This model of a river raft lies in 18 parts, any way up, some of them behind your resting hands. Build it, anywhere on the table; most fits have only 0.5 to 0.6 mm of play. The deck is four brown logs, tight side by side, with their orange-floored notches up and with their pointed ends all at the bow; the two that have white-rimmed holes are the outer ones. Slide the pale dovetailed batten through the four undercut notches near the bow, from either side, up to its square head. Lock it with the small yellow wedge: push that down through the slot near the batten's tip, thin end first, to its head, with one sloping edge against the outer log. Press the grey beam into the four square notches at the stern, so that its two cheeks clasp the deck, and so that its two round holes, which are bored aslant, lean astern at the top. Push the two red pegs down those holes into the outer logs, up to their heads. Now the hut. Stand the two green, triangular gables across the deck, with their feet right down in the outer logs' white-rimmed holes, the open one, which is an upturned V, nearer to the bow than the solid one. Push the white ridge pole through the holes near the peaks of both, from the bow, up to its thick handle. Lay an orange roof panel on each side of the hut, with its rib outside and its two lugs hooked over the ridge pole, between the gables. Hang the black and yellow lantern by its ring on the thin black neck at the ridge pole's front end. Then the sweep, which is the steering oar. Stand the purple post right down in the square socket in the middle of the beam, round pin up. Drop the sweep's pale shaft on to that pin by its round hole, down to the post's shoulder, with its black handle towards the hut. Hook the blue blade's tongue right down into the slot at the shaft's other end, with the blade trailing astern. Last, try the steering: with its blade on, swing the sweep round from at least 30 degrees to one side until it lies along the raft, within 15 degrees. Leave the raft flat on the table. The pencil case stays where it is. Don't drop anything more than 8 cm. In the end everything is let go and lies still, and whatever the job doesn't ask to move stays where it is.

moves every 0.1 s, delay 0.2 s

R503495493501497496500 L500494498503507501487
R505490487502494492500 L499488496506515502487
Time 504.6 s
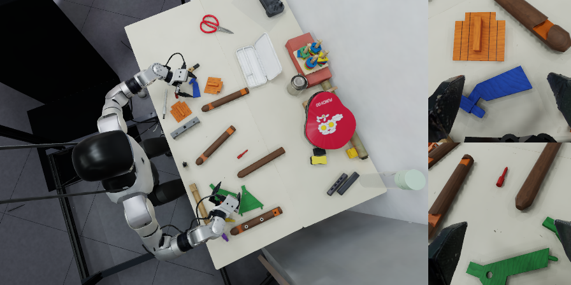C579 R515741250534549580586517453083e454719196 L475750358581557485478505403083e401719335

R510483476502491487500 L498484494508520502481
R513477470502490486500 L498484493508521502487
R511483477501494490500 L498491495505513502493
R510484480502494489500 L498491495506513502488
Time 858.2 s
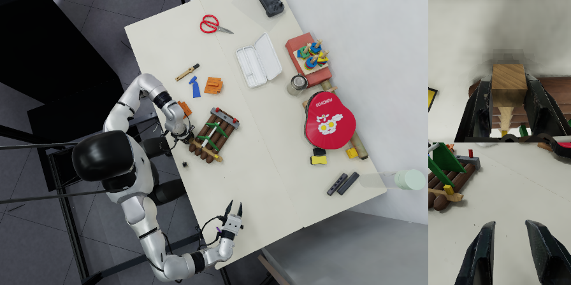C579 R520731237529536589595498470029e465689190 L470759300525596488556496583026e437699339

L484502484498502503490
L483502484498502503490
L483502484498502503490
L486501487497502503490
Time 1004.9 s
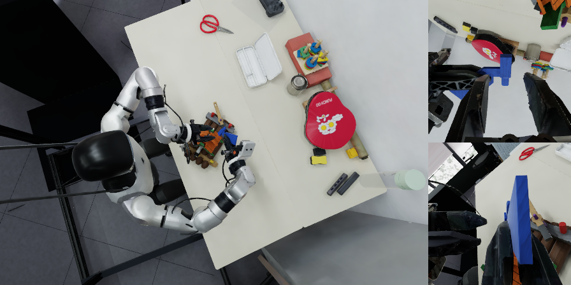C579 R508711298467525591582555515005e489692224 L496713298582556514467525591035e442679336

L507505500500500500492
L512509501500500501492
L515510502500500501495
L510506503
L508506502
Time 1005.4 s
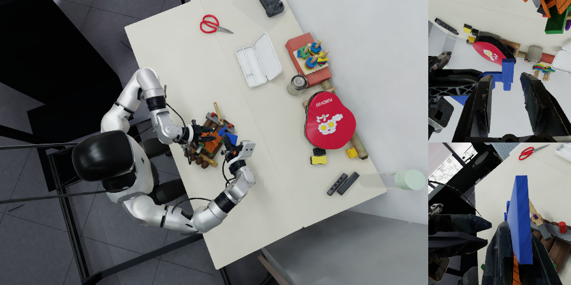C579 R508711298467526591582555514005e489692224 L499715298582556513468525591028e443680335

L507506502
L507507502
L507506502
L508505502
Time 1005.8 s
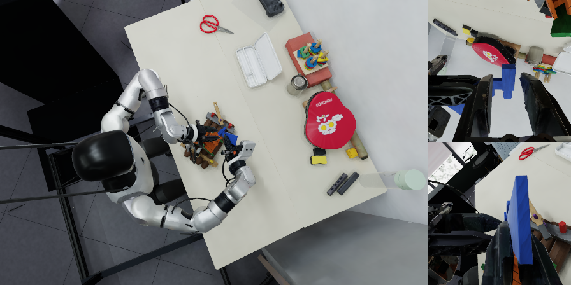C579 R508711298467526591582555515005e489692224 L501717298581557513468525591028e444681335

L508504502
L507503502
L504502501501500499477
L502500500501500499477
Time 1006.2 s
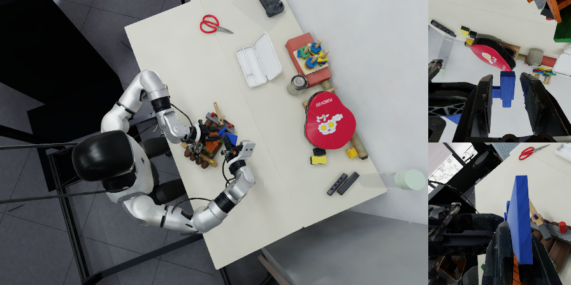C579 R508711298467526591582555515005e489692224 L503719299581557513468525591028e445682334

L501499500501500499489
L501499500500500499493
L501499500500500499493
L501499500500500499493
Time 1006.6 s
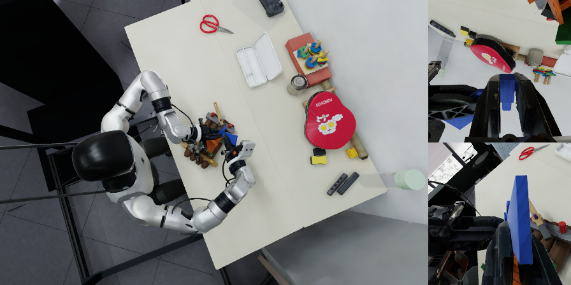C579 R508711298467526591582555515005e489692224 L504720299581557513467525591013e445682334

hold
hold
hold
hold
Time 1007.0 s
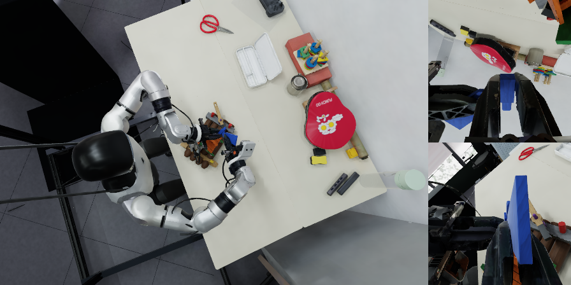C579 R508711298467526591582555514005e489692224 L504720299581557513468525591013e445682334

R500500501500500500514
R500500501500500500511
R500500500500500500507
hold
hold
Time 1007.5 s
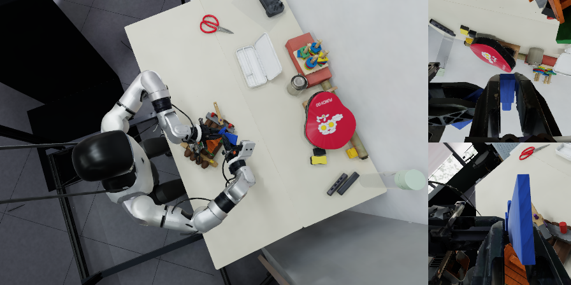C579 R507711298466526591582555515014e489692224 L504719299581557514468525591013e445682334

hold
R501502493
R501504485
R500505482500500500505
R499505484500500500505
R499504487
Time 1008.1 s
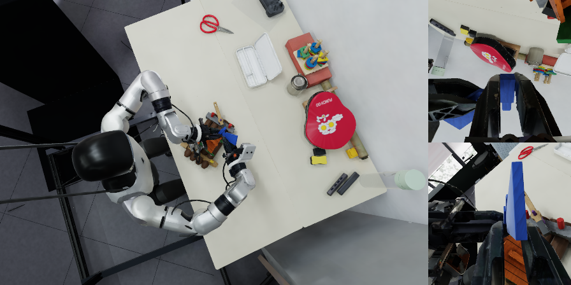C579 R508712294467526591582556514015e488692222 L504719299581557514468525591013e445682334

R499503489
R499503491
R500503492
R500503492
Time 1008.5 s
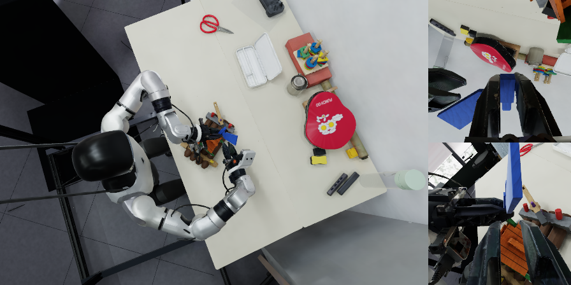C579 R508712290467526591582556514018e487692218 L504719299581556514468525591013e445682334

R500503491
R500504493
R500503496
R501502498
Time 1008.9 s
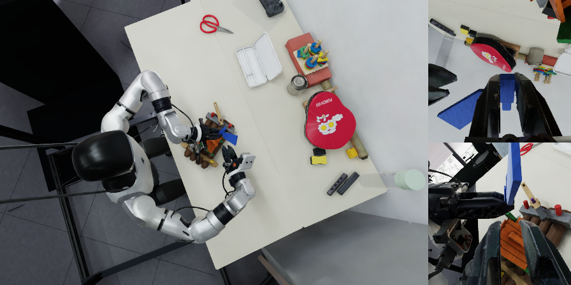C579 R508713288467525591582556514018e487692217 L504719299581556514468525591013e445682334

R501502499
R501503499
R501503499
R501502499
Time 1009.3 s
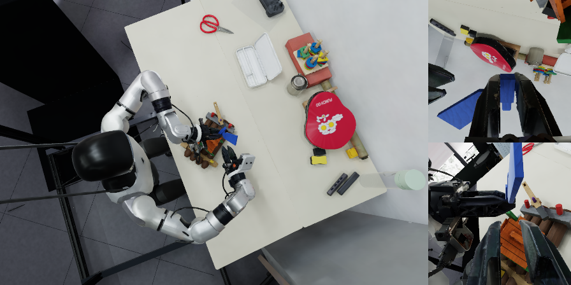C579 R507713288466525591582556515018e487692216 L504719299581557514468525591013e445682334

hold
hold
hold
R503505490499504494500 L500496501495499499490
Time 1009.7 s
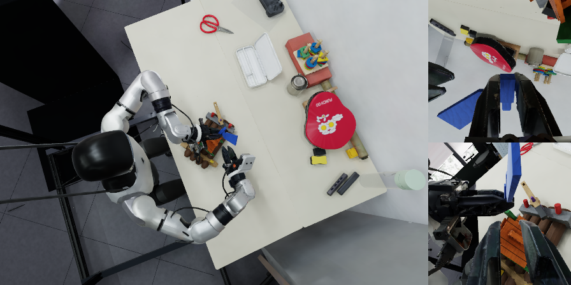C579 R508713287467525591582556514018e486692214 L504719299581557514468525591013e444683335

R505508480498508489500 L500492502490497497490
R506510470498510486500 L500492504486495496490
R505509469499508486500 L500494503485495495490
R505506473500507488500 L500495503486496495490
R506506472500506488500 L500494503487496495490
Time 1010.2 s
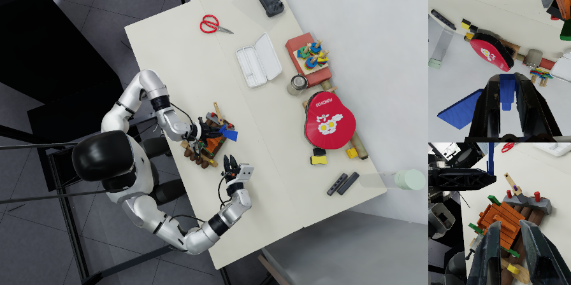C579 R511718277482533592590544502018e481692206 L504718300583555510464538585013e443684336

R507509469500506488500 L500494503487496495490
R508511465499507488500 L499495504486496495490
R508510465500506488500 L499495505486496495490
R509509464499506488500 L500495505486495495490
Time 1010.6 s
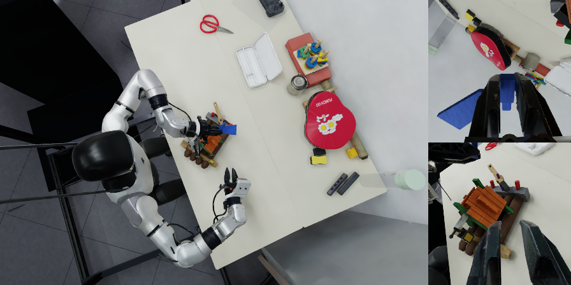C579 R513723265494536593594533493018e475691198 L504717301585552506462553576013e440687338

R509510464499507488500 L500495504486496495490
R511511462499508487500 L500496505485495494490
R511511461499509486500 L499496506485495494490
R511510464498508487500 L500495505486496494490
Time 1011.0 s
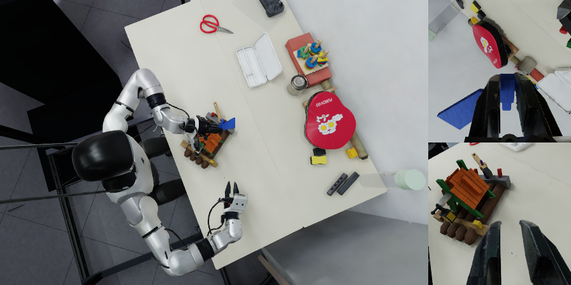C579 R515727252506538592597521485018e469690193 L504716303587549502461567563013e437690340

R511508465497510485500 L499495508485495494490
R511509466497512483500 L499495509482495493490
R507506476498509488500e489503494 L499496510480494493490e485521504
R505501488499504493500e494504497 L499495510479494492490e485522503
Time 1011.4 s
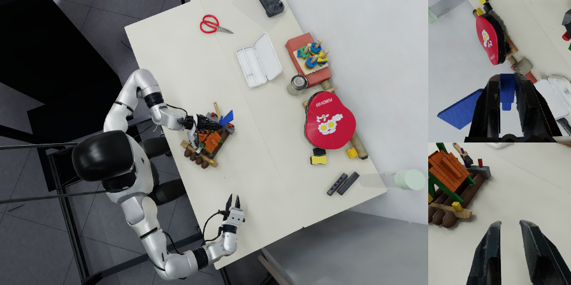C579 R518731240523538590596504474018e466690191 L503716305590543500462580546013e433695341

R504497496499501497500 L500492509480494491490
R502499497 L500490510480494491490
R500502497 L500493511480494491490
R500503497 L499495511480494492490
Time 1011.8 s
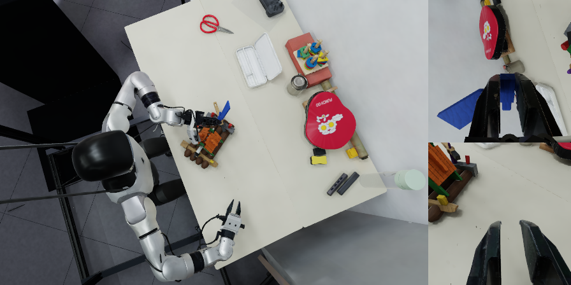C579 R520731238528536589596498471018e464690190 L503716309593536497465591521013e428702342

R500503497 L499495511480494492490
R500502497 L499495510479494491490
R500501498 L499495509479494491490
L499495510480494491490
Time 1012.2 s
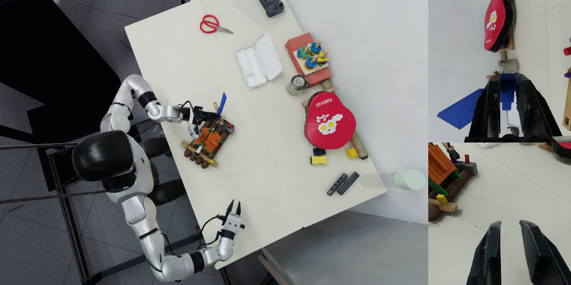C579 R520731238528537589596498471018e464690190 L503717313596528499472596494013e422708341

L499496511480494492490
L499497512480495492490e485523489
L500497511480495491490e486523487
L500496512480494491490
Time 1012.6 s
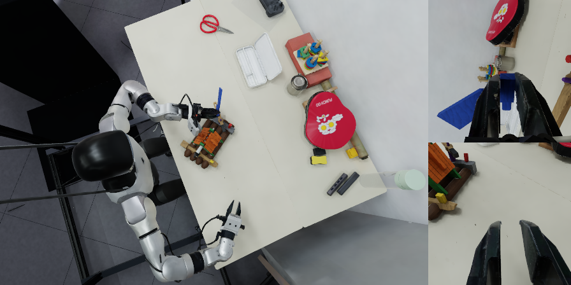C579 R520731237528537589595498470018e464690190 L502718317598521501481593468013e417715338

L499497511481494491490
L498499510480494492490
L498500510480495492490
L498500509480495492490
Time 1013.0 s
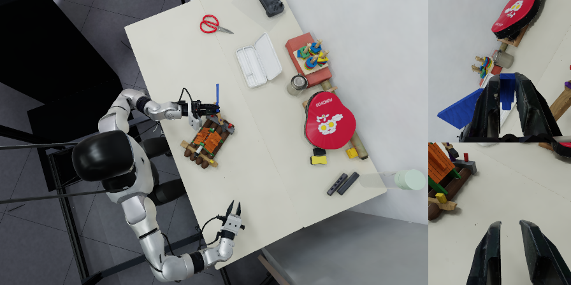C579 R520731237528537588595498470018e464690190 L502718322599512507493583445013e413722334

L498502509480495492490
L498502508480495492490
L498502507480495492490
L498502506480495492490
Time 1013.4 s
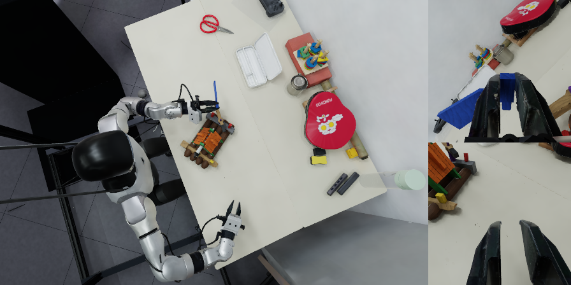C579 R520731237528537588595498470018e464690190 L502719327599506513506567426013e411728328

L498503505479495492490
L498504504479495493490
L499504503479495493490
L499504503480496492490
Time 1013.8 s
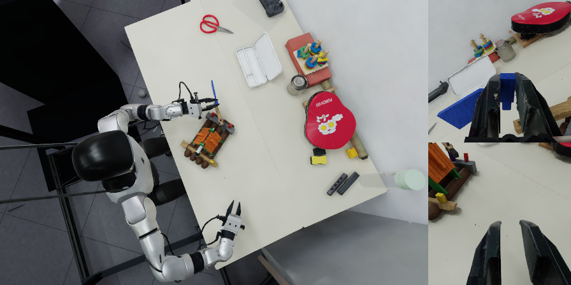C579 R520731237528537588595498470018e464690190 L502721331598502522518545413013e410732322

L499504502480496492490
L498504501480496492490
L499504497485497494490
L500505495491499496490
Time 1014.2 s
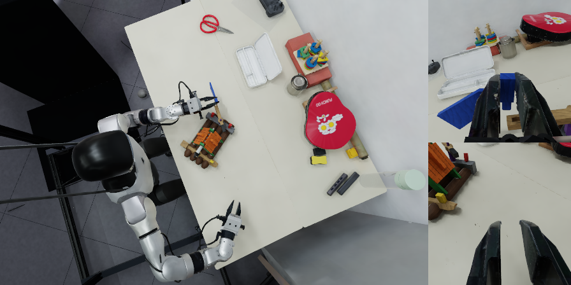C579 R520731237528537588595498470018e464690190 L501723334595501530529521407013e411735316

L500505494495501497490
L500505493495502497490
L500505493495502497490
L501502491497502497490
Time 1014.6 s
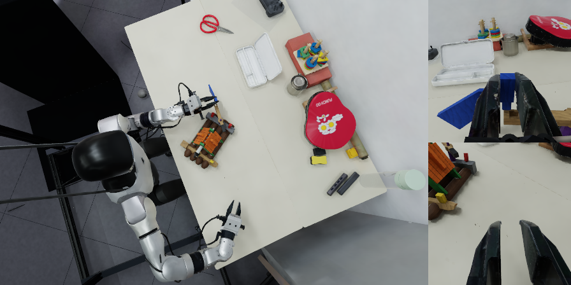C579 R520731237528537588595498470018e464690190 L501726336594501533533512406013e411737312

L501499491499502498490
L501497490500503498490
L501497490500503499490
L502497490500503499490
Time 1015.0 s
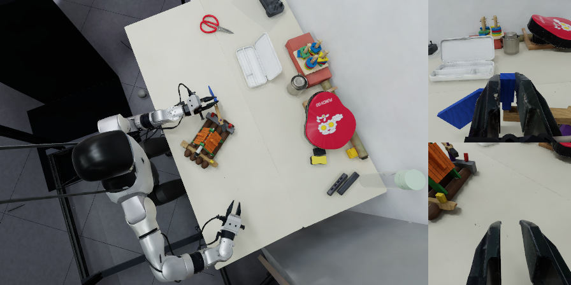C579 R520731237528537588595498470018e464690190 L501727336594501534534509406013e411737311

L502497490500503499490
L501497491500503499490
L501497494
L500498496
